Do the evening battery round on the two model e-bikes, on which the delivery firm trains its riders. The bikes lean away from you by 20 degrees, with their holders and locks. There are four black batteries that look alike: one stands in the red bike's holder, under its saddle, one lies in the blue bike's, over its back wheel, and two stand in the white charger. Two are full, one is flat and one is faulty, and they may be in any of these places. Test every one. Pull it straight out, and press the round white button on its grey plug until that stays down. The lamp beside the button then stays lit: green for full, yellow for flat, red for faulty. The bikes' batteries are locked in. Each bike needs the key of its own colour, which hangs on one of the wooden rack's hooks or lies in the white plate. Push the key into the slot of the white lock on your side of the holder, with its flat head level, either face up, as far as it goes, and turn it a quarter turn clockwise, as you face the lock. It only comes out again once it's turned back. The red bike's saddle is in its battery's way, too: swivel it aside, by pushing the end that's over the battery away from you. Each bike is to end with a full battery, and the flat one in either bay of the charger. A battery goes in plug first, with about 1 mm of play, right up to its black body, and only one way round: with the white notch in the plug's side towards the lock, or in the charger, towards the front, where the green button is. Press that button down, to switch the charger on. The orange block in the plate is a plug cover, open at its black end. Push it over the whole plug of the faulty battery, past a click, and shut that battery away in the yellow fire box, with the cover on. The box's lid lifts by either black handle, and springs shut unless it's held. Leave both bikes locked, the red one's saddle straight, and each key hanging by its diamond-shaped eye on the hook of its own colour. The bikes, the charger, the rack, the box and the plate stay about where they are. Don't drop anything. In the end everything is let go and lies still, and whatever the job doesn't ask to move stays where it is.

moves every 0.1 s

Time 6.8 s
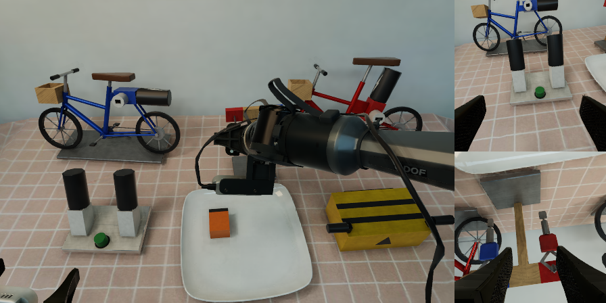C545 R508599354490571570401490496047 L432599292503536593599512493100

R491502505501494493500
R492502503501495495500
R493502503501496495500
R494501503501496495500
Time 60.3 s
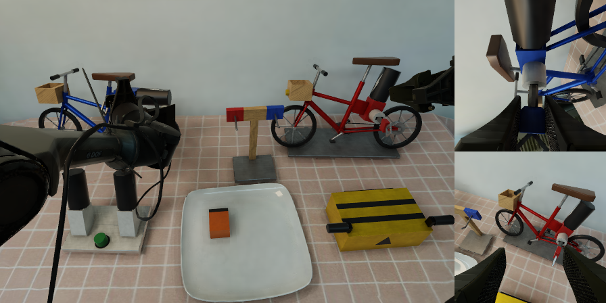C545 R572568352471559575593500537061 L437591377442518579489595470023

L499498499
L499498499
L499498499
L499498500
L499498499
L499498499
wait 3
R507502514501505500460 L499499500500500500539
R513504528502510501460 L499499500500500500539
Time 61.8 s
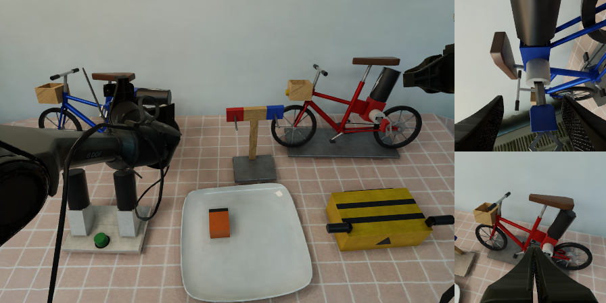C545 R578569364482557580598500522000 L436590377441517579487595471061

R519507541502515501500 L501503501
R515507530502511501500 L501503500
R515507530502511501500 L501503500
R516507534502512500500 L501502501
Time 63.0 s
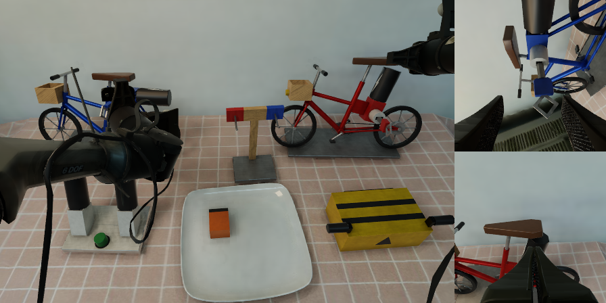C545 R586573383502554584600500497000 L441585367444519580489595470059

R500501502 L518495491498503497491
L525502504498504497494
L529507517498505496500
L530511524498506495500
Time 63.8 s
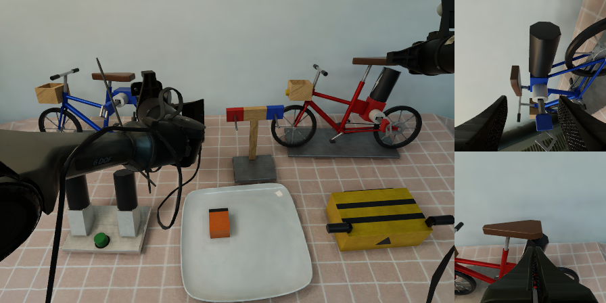C545 R587573383503554584600500497000 L454587374452526584495595468053

L516512511498503498500
L513511509498503499500
L511510508499503499500
L510509507
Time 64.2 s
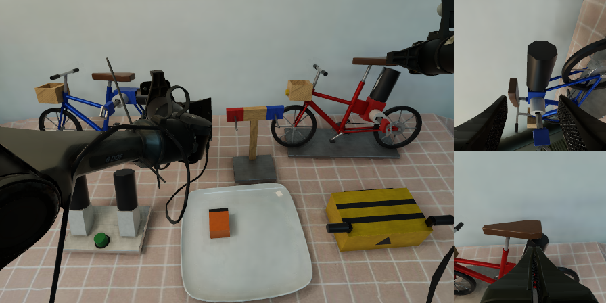C545 R587573383503554584600500497000 L458589377455527585496595468053

L509509506
L509508506499502500500
L509508506
L507507504
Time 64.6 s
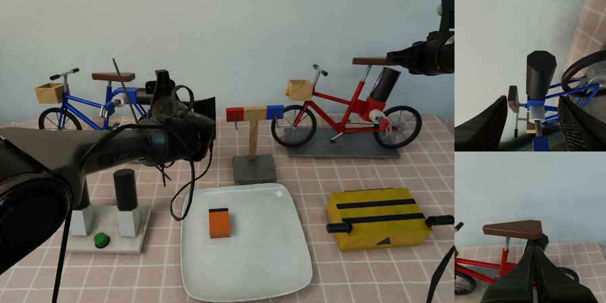C545 R587573383503554584600500497000 L460590379456527586497595468053

L505507502
L504507501
L503506500
L503506500
L503506500
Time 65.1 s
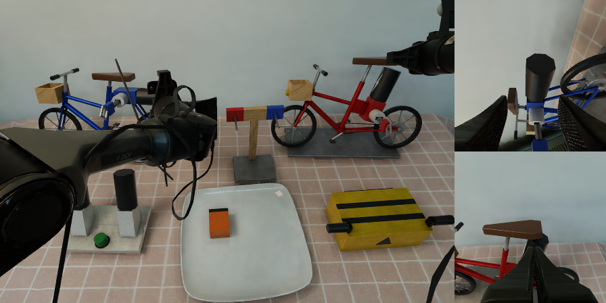C545 R587573383503554584600500497000 L460590379456528586496595468053

L502505500
L501503500
hold
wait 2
R500506509 L498503506
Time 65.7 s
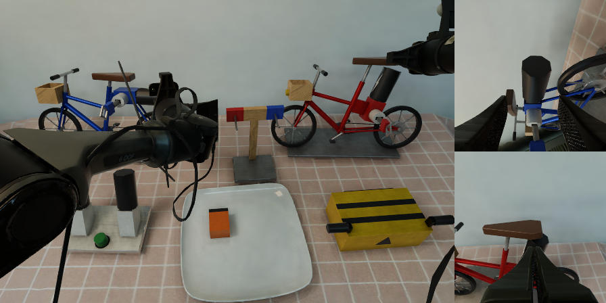C545 R587573383503554584600500497000 L461591379456528586496594467053

R500512518500501500500 L495506512
R500515523 L491508517
R500515524 L487506520500499501500
R503511521501498500500 L486504520
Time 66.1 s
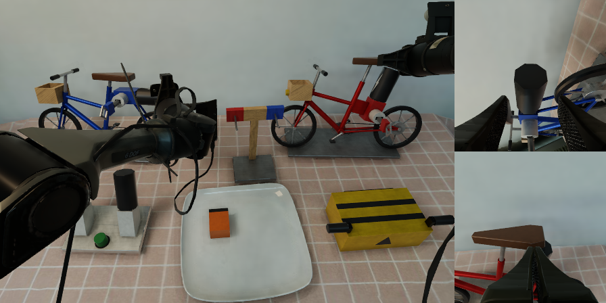C545 R587578390503554584600500496000 L460595384457529585497594466053

R505507519501495500500 L487502520
R506504517501493500500 L488502519501500502495
R507505517500493500500 L489502518501501502495
R504508516499493500500 L491500512
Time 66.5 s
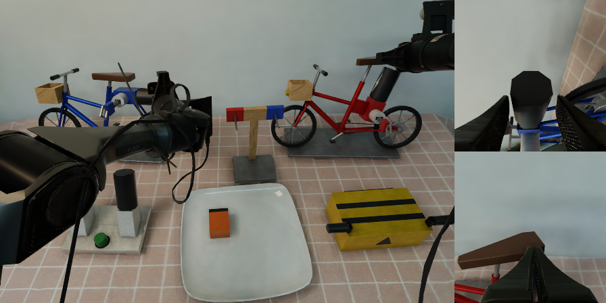C545 R588579397497553585600499503000 L457597389457529585496594466049

R502509516499492500500 L494498507
R499509515499492500500 L496496504
R497509512498493500500 L497496503
R496508509498494501500 L497496502
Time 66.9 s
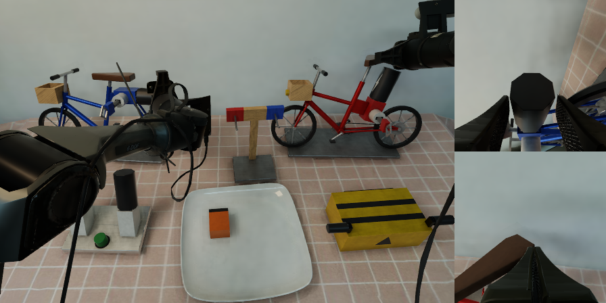C545 R588581402492552585599499511000 L456597390457529585496594466049

R496507505498496501500 L496497502
R495506503498496501500 L497498502
R493506503498496501500 L497498501
R492506504498495501500
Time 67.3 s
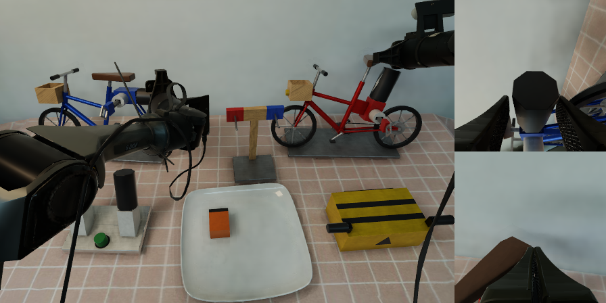C545 R588582404490552585599498513000 L456596391457528586495594466049

R491506505498495501500
R492505503498496501500
R494504501498497501500
R495504499498497501500
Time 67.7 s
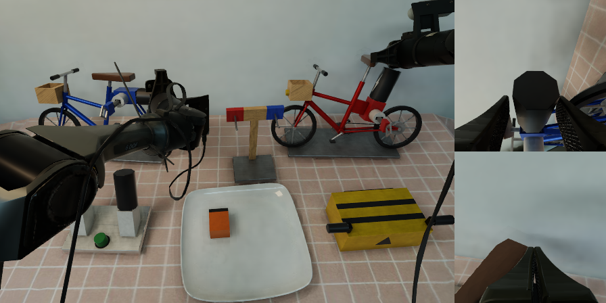C545 R587582406487553584599498516000 L456596391457528586495594466049

R495503498498498501500
R495503497
R495503497
R497503497
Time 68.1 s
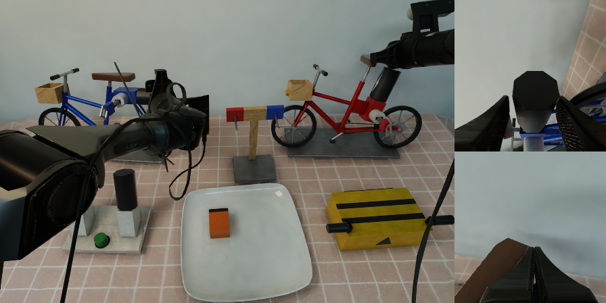C545 R586583406487553584599499517000 L456596391457528586495594466049

R497502498
R498502499
hold
hold
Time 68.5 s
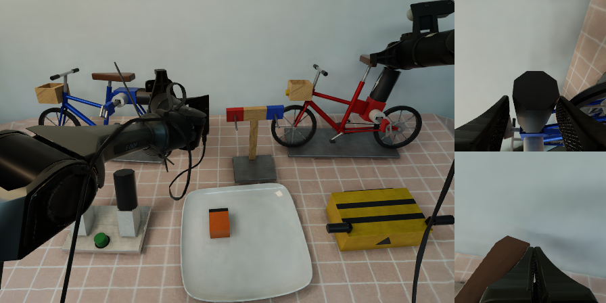C545 R586583406486554583599499517000 L456596391457528586495594466049

hold
L500500500500500500460
L500500500500499500460
L500500500500500500464
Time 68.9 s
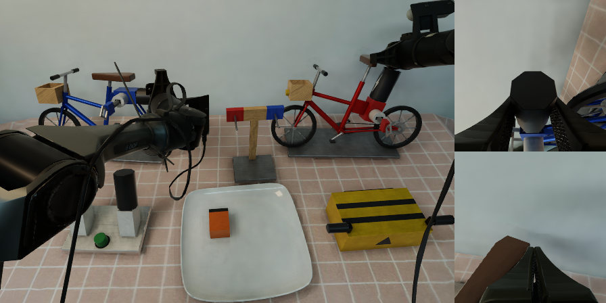C545 R586583406486554583599500517000 L456596391457528586495594466036

L500500500500500500465
L500500500500499500464
hold
hold
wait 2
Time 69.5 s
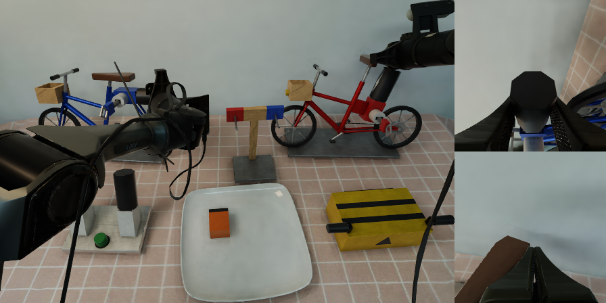C545 R586583406486554583599499517000 L456596391457528586495594466036

hold
hold
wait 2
L500500500502501499490
L501500499504501499490
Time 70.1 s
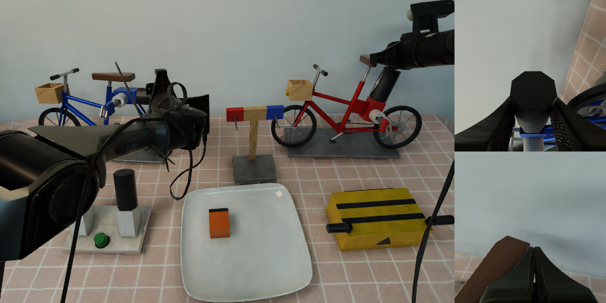C545 R586583406486554583599499517000 L456596391456528586495594467036

L503500499502501499490
L504500499498501500490
L504501499496501500490
L505500499494501500490
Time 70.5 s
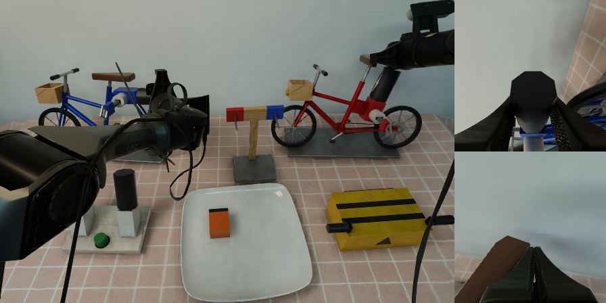C545 R586583406486554583599499517000 L456596391456528585495594466036

L508500499498501499490
L510500499501501499490
L510500499
L512500498
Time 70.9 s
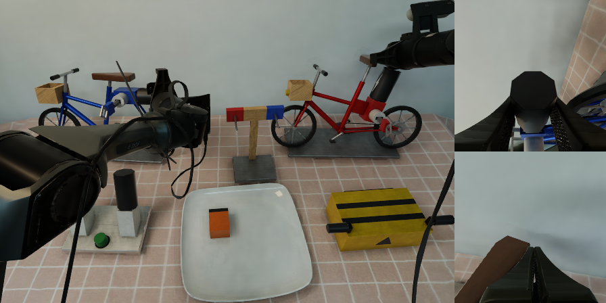C545 R586583406486554583599499517000 L456596391456529585495594465036

L515500498
L518500498
L519500498
L521500497
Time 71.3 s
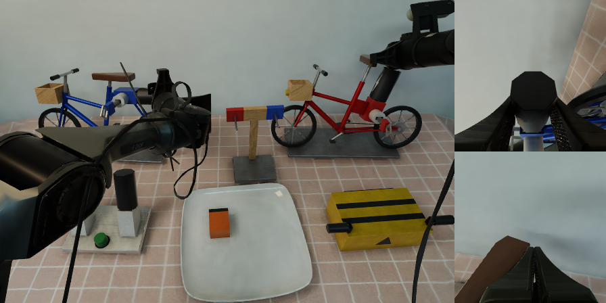C545 R586583406486554583599499517000 L456596391454528584495594466036

L500500500500500500490
hold
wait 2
L501500499500503499490
L500500498500506499490
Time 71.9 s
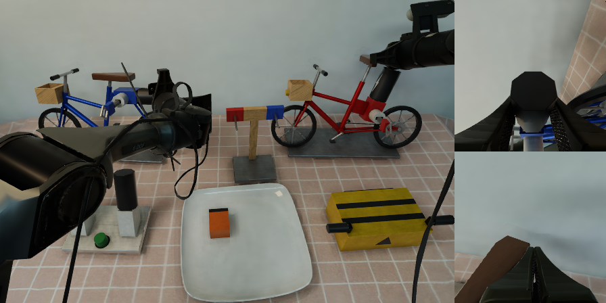C545 R586583406486554583599499517000 L456596391454528585495594466036

L502500498502506498490
L503499499504504498490
L503500500503501498490
L503500500
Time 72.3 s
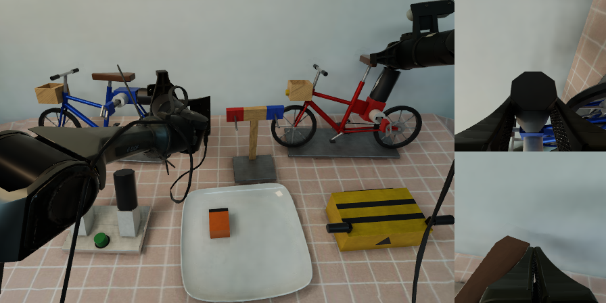C545 R586583406486554583599499517000 L456596390457526587495595469036

L503500500499501499490
L503500500497501499490
L504500500495501500490
L505500500494501499490
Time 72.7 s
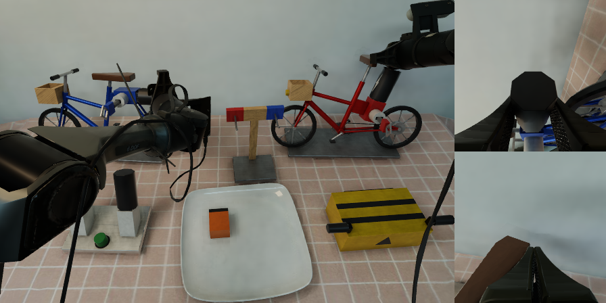C545 R586583406486554583599499517000 L457596390457528586494594466036

L505500500496500498490
L505500500
L506500500501501499490
L507500500503501499490
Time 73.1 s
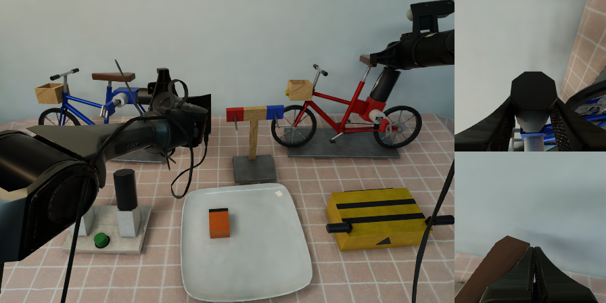C545 R586583406486554583599499517000 L457596390457530585495593464036

L510500499503501499490
L512501499
L513501499
L511501499
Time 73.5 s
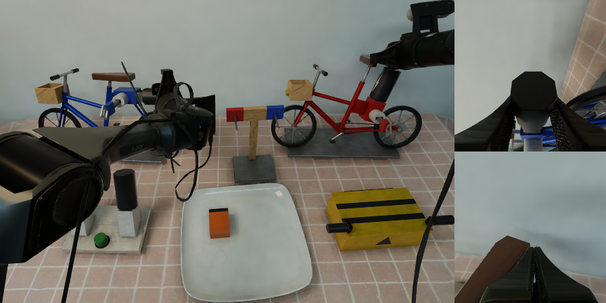C545 R586583406486554583599499517000 L459596390458529586495594466036

L511501500
L511501500
L512500500
L512500499
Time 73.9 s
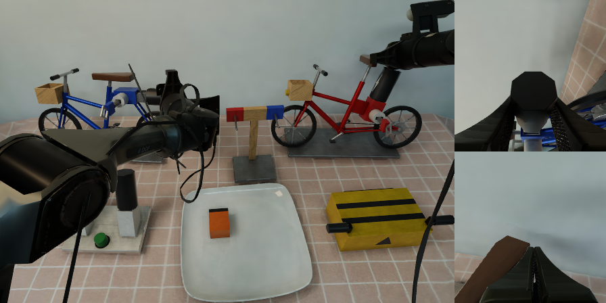C545 R586583406486554583599499517000 L462596390457528586495594467036

L513500499
L513500499
L513500500
L511501500
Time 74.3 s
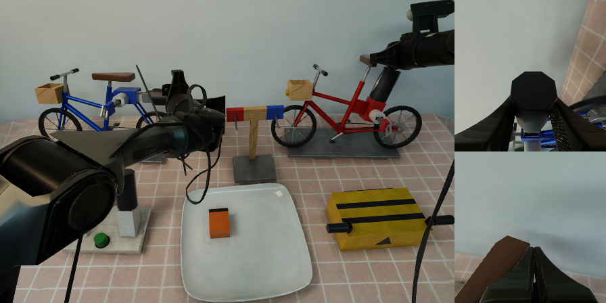C545 R586583406486554583599499517000 L464596390457528586495594467036

L511501499
L512500499
L514500499
L515501499
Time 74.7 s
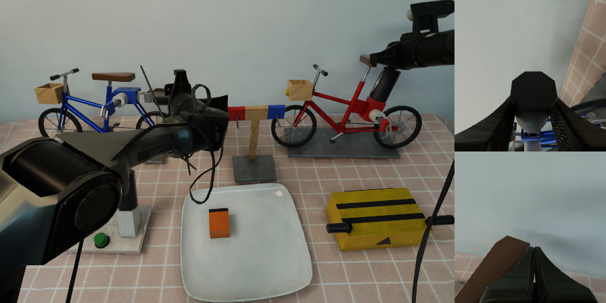C545 R586583406486554583599499517000 L465596390456528586495594467036

L517501498
L518501498
L517500498
L514499498
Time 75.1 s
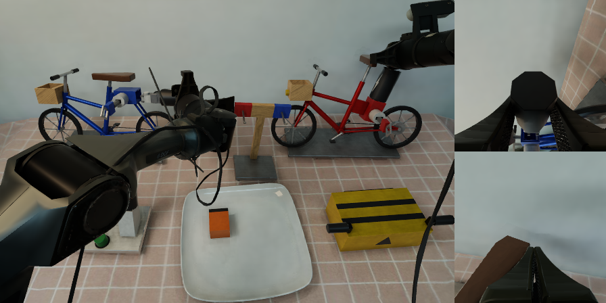C545 R586583406486554583599499517000 L469597390457528586495594466036

L510499498
L507499498
L505499499
L504499499
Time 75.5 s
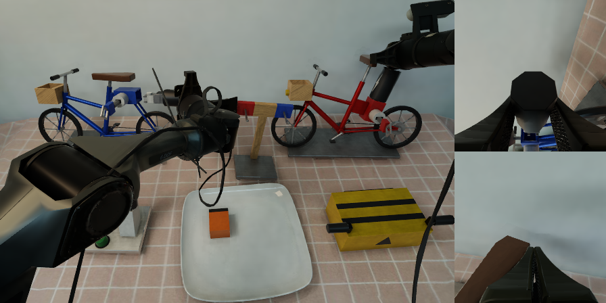C545 R586583406486554583599499517000 L471597390458528586495594466036

L504498499
L503499499
L502499499
hold
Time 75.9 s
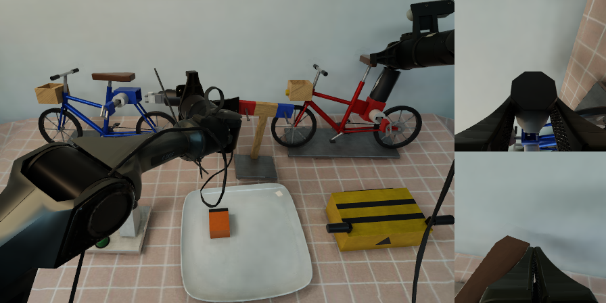C545 R586583406486554583599500517000 L471597389458528586495594466036

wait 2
L498493498502498505490
L496487496503497509490
L494482495505496513490
L494479495506496515490
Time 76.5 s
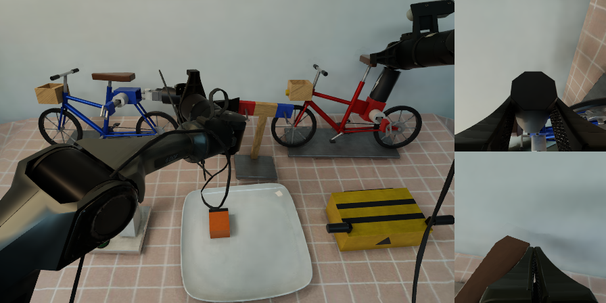C545 R586583406486554583599500517000 L470594388453522585488594469036

L495484495501497512490
L495490496495498509490
L495495496491499507490
L494496496489499505490
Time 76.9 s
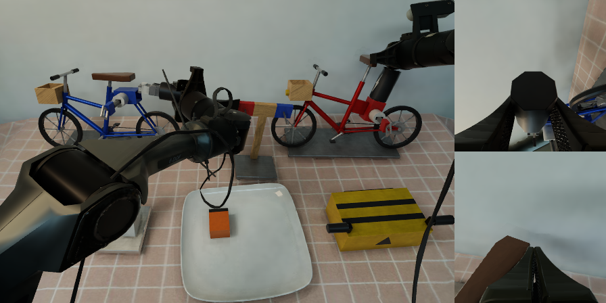C545 R586583406486554583599500517000 L470592387449522583478591463036

L492495496494499502490
L491491496500499500490
L489490497505499499490
L488491497507499499490
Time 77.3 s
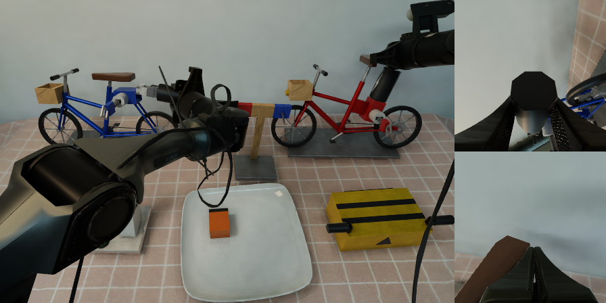C545 R586583406486554583599500517000 L468592385449523583478589461036

L488491498508499499490
L487490498508499499490
L487489499507500499490
L487489499506501499490
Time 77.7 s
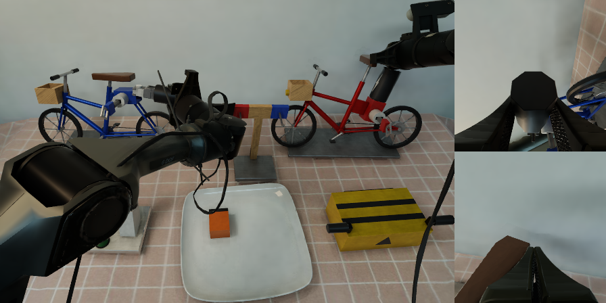C545 R586583406486554583599500517000 L467591384449519584478591466036

L486488500505502499490
L487489500505503499490
L490491501504502499490
L493492502503502499490
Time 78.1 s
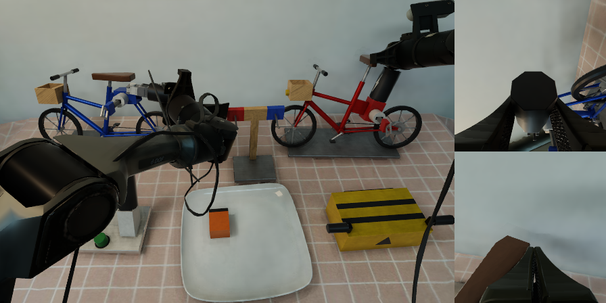C545 R586583406486554583599500517000 L464590384451517585478593469036

L495493502
L495494501
L494495501
L494495501
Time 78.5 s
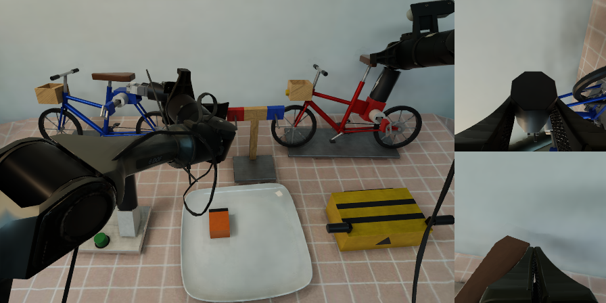C545 R586583406486554583599500517000 L464589384452516586478593470036

L495495501
L497497501
hold
hold
